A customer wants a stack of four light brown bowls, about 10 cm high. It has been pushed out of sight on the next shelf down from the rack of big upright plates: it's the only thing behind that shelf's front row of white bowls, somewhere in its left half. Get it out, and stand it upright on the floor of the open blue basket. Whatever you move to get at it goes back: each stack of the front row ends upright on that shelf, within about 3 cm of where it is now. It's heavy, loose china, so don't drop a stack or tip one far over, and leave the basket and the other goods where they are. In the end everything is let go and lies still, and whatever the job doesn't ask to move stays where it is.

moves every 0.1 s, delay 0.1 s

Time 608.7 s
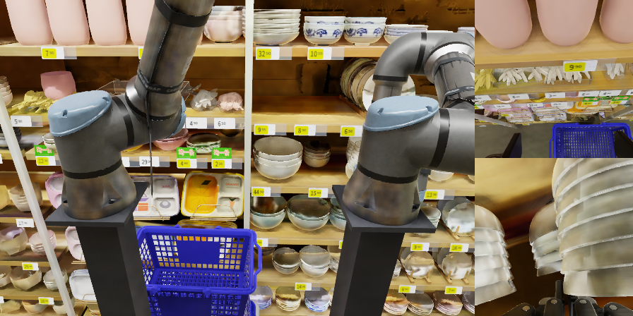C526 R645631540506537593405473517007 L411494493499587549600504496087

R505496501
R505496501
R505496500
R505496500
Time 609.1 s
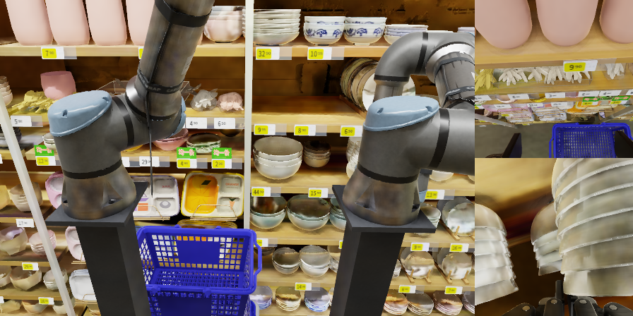C526 R646631540506537593405473517007 L411494493499587549600504496087

R505496500
R504496501
R503496501
R502496501
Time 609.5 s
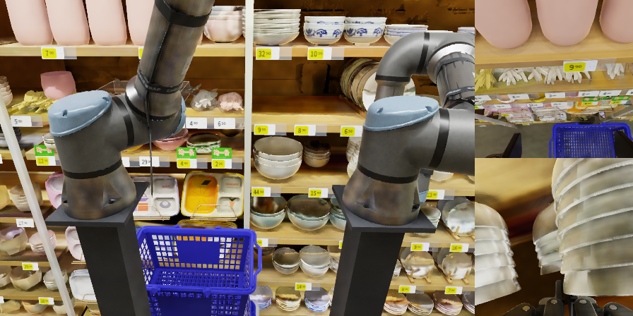C526 R647631540506537593405473516007 L411494493499587549600504496087

R502496501
R501496501
R501496501
R500497501
R500498501
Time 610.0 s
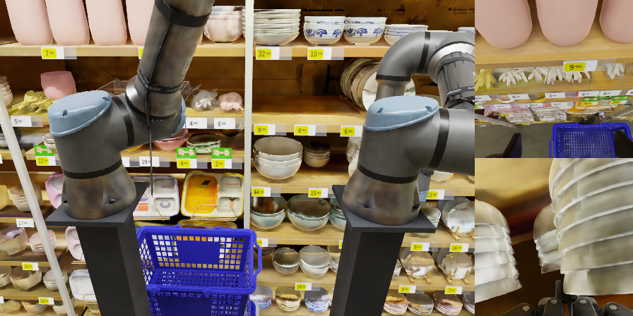C526 R647631540506537593405473516008 L411494493499587549600504496087

hold
hold
hold
hold
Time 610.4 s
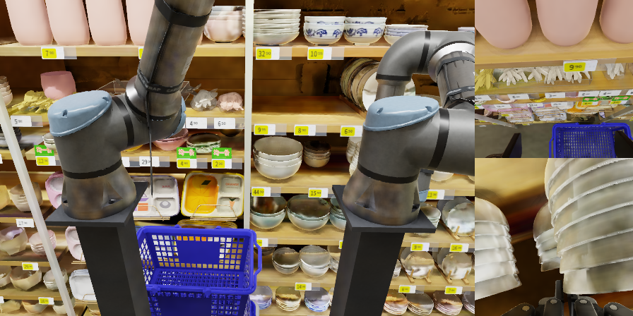C526 R647630540506536593405473516008 L411494493499587549600504496087

hold
R500501500499500500540
R500501500499500500540
R500501500499500500540
R500501500499500500540
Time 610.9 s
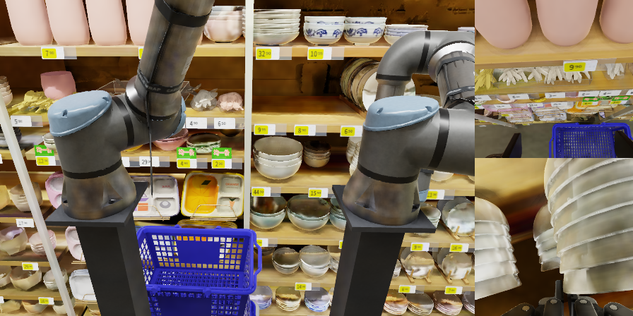C526 R647630541506536593405473516014 L411494493499587549600504496087

R499502499499500500530
R500502499500500500515
hold
hold
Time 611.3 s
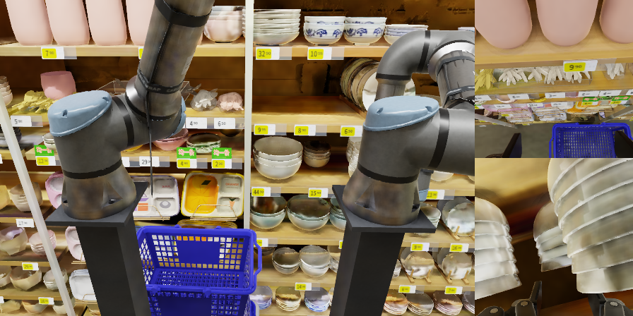C526 R647630541506537593405473517048 L411494493499587549600504496087

hold
hold
hold
hold
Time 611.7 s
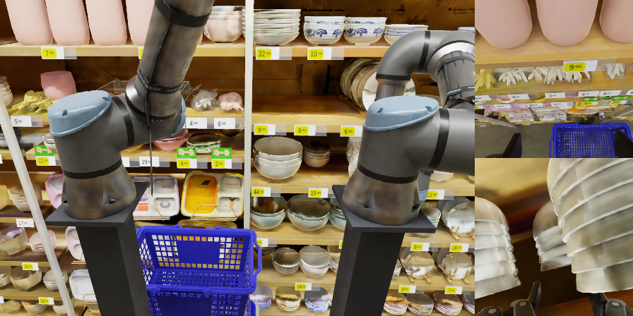C526 R647630541506536593405474516050 L411494493499587549600504496087

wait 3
R499497495
R499494490
R498484475
R498475463
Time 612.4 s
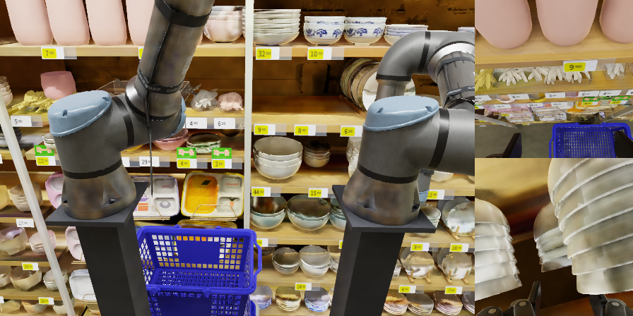C526 R647630539506536593405473517050 L411494493499587549600504496087

R498463447500500500506
R497456435500500500506
R497454432500500499513
R497454432500500499513
